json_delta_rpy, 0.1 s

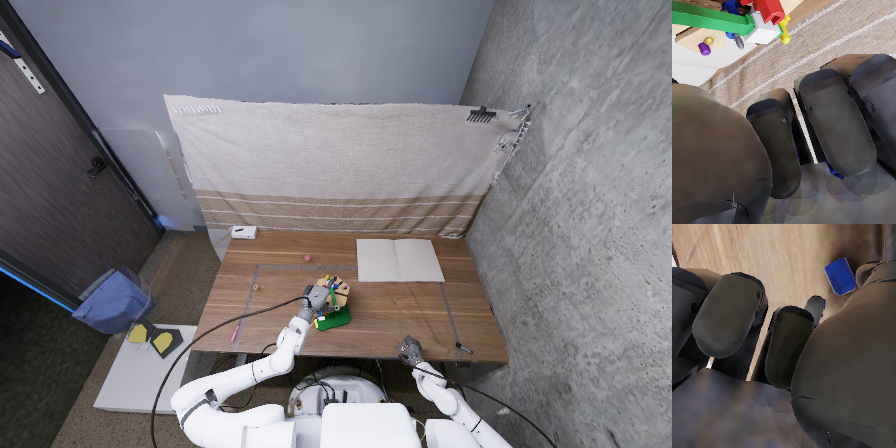R 337 -281 41, 17 -39 -91, -94 -33 -4, 32, tips -14 -147 236, -12 -183 236, 4 -138 136, 28 -137 128, 36 -151 114. L 498 77 265, 39 -22 -90, 92 3 39, 91, tips -68 119 222, -69 224 220, -24 140 124, -1 144 121, 16 150 113. Camera -42 73 1317, 67 -2 -74, -2 -100 1

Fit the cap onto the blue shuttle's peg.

{"right": {"position": {"x": 2.7, "y": -1.0, "z": -4.3}, "grip": 0.35}, "left": {"grip": 0.98}}
